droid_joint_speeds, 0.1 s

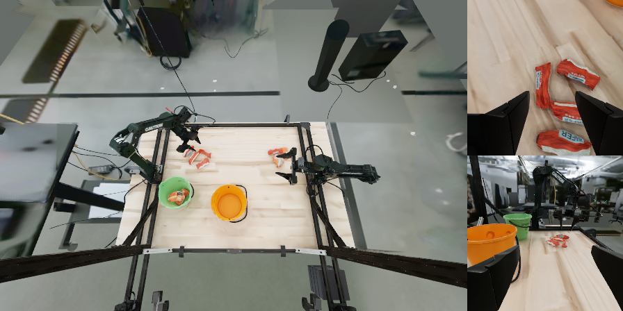R joints -1 0 1 -1 4 -3, 22 -217 195, 10 99 0, 99 -10 4, 80. L joints 56 92 56 -48 36 79, 174 214 88, -28 -53 -80, -90 44 3, 48. Camera -287 -14 1044, 39 2 -92, 0 -100 -1

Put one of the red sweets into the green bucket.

[0.00, 0.00, 0.00, 0.00, 0.00, 0.00, 0.00, -0.02, 0.07, -0.16, 0.31, 0.02, -0.03, 0.41]
